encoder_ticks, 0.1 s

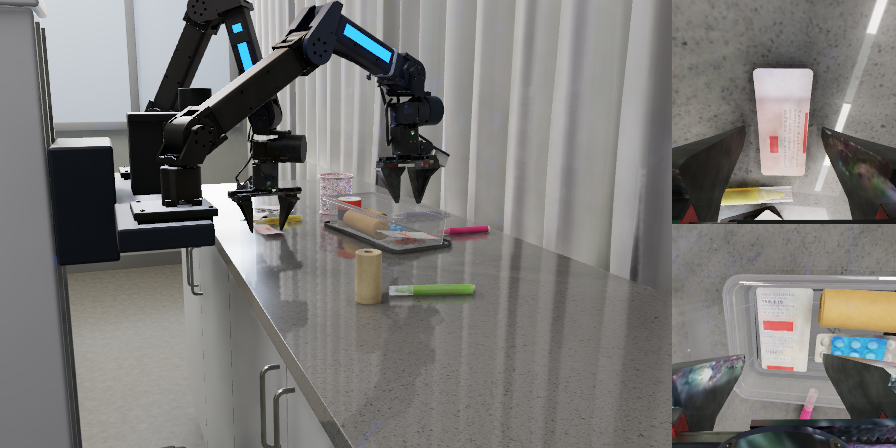R joints 20 148 125 -68 5 11, 463 -99 98, 2 -11 -99, -14 98 -11, 74. L joints -31 118 43 -17 -1 -129, 224 115 14, -1 1 -100, -99 -14 1, 68. Camera -118 -1252 311, 34 92 -20, 94 -35 0
2279,3729,3475,1275,2109,2173,74,1695,3387,2535,1854,2040,580,68

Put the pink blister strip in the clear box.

2279,3729,3475,1275,2109,2173,74,1695,3391,2532,1863,2038,580,28
